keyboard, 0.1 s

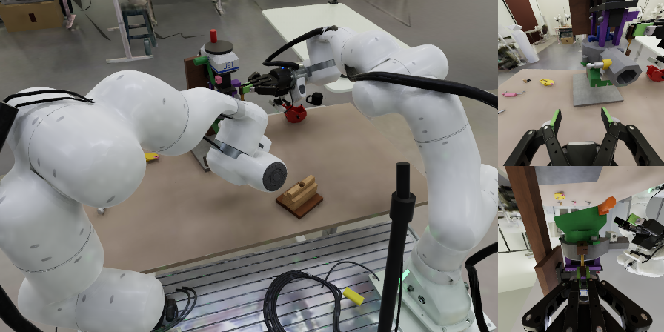R -16 589 1049, -87 -1 -48, 48 -1 -87, 13. L -83 697 851, -41 45 80, 90 3 44, 85. Camera 834, 0 66 75, 100 0 0

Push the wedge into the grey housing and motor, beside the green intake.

R> x13
